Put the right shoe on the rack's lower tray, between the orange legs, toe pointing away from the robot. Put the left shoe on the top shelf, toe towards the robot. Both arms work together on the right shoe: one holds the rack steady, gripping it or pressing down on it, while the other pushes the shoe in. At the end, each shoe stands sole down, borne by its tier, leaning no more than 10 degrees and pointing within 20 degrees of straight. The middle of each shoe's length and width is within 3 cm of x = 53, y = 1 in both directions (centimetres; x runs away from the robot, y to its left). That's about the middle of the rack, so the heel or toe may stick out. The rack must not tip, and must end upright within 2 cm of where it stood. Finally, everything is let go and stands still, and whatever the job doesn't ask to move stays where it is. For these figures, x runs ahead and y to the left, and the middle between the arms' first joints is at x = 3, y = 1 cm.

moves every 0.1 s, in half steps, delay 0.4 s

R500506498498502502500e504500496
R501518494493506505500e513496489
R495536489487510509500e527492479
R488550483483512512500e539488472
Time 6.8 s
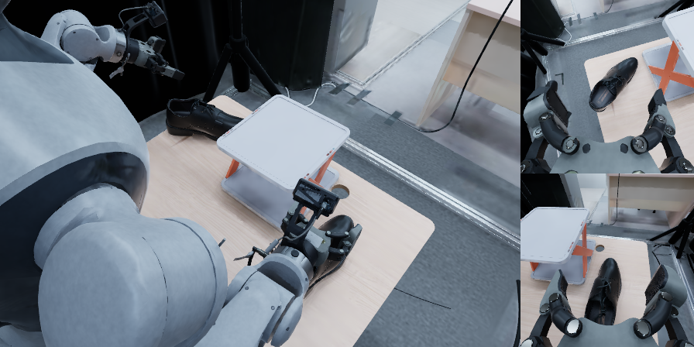C550 R536650353552525582584502446121e456629238 L446647466569557544554500416121e377643372

R481560474480514516500e546484469
R478564467478516518500e548482469
R474560465478514516500e545482473
R475548469483510512500e539484478
R482530480489504507500e526488485
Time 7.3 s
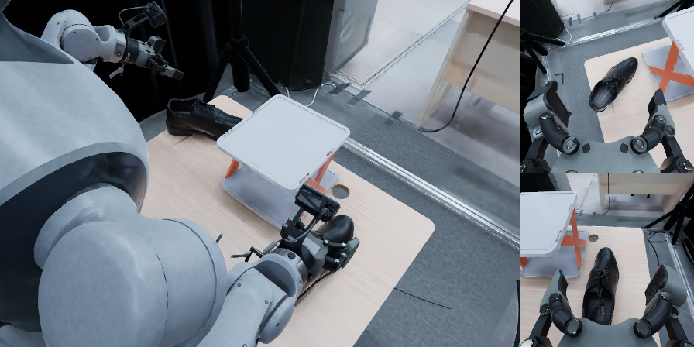C550 R536660348558538571577502436121e462627234 L446647466569557544554500416121e377643372

R491512491e511494493
R496504498
hold
hold
hold
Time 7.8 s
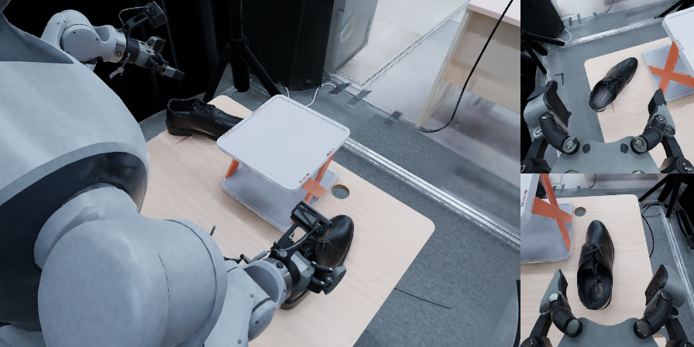C550 R532670341560552561571500430121e469624229 L446647466569557544554500416121e377643372

R498508496493500505488 L521502490500510502487
R497514494489500511488 L544504481500520504487
R497518492482500514468 L576506468499532506468
R497524488478500520474 L595508458499542510475e492484568
R498524486475500521460 L608508454499548510460e492476586
R498524486475500521471 L606510456501548512472
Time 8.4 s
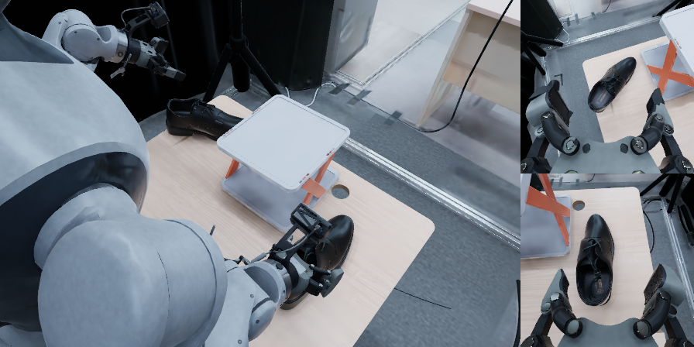C550 R531673340557558558571500430112e471625230 L449647464571558539548500412110e378642376

R503524494480500516467 L606512456501548512460
R506528501485500510480 L608510456501548510471e534462588
R509536507491500507489 L608514456499546510468e540452591
R513538510 L603520457501546512482
R513538512 L603522457501546510478
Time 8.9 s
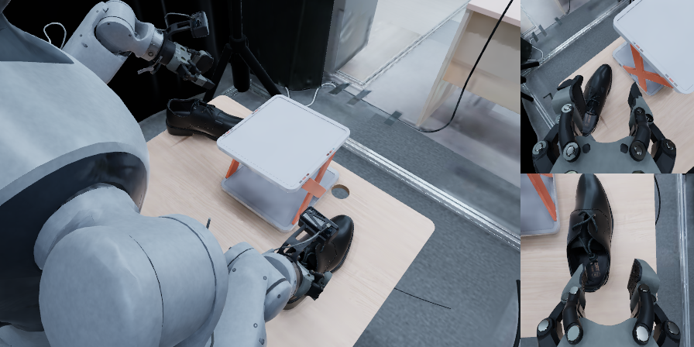C550 R529680336544579543571498430057e478629233 L475650453576565509510502400052e382637392

R511540513 L603520457499544510486e590440559
R509538513 L582516465499534508484e569442550
R509534513 L559512479501526506491
R505520509 L529506489500512504500
R502508504 L511500495
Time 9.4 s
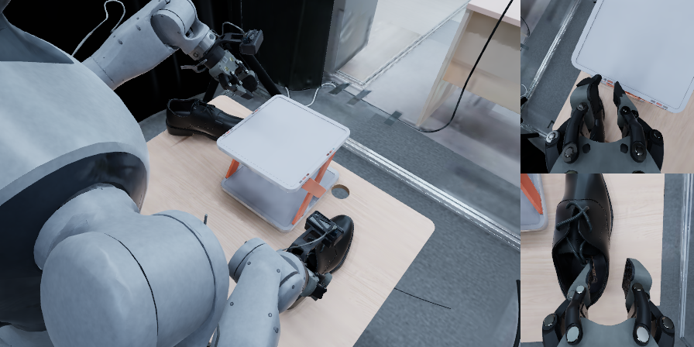C550 R531689338542581540571497430046e481633238 L501655441567571478469500405009e396628408

hold
hold
hold
R500500502500500500460
R500500500500500500460
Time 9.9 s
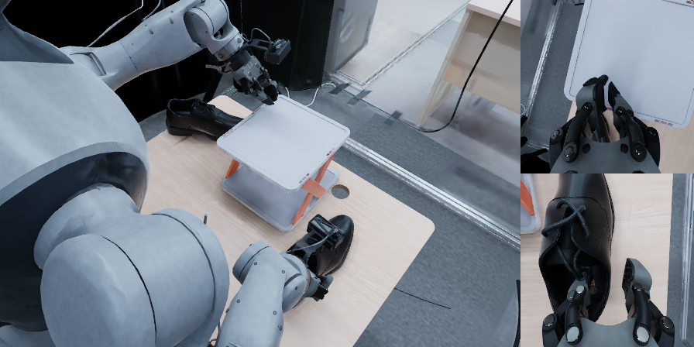C550 R532694339542582540571497430046e481635240 L509657438563573471459500409000e405621413

R500500500500500500467
R500500500500500500486
R500500500500500500495
R500500500500500500495
hold
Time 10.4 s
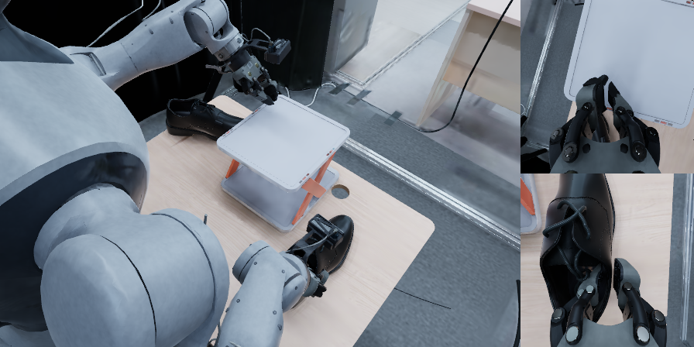C550 R532694340542582540571497430006e481635240 L509657438563573471459499409000e405621413

R500482500
R500464500
R504452502
R509448505
R508466503
R507480505
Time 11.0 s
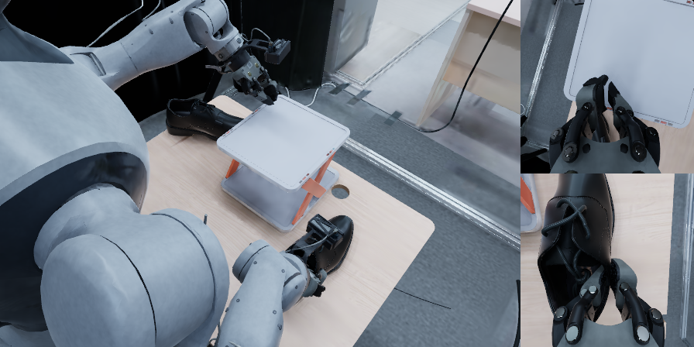C550 R531692339540583539571498430006e481634240 L509657438562573471459499409000e405621413

R506490503
R506492503
R506492503
R506492503
R506494503
